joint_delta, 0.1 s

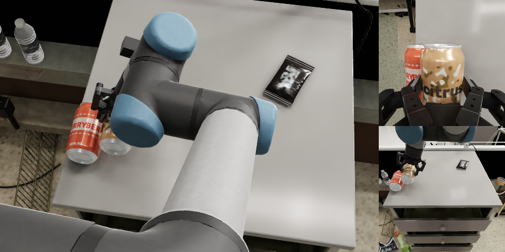R joints -187 -63 101 -125 -68 -10, 609 155 84, -1 38 -93, 4 -92 -38, 62. Camera 157 -35 909, 48 6 -87, 12 -99 0

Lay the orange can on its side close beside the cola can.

R465530536464586469499
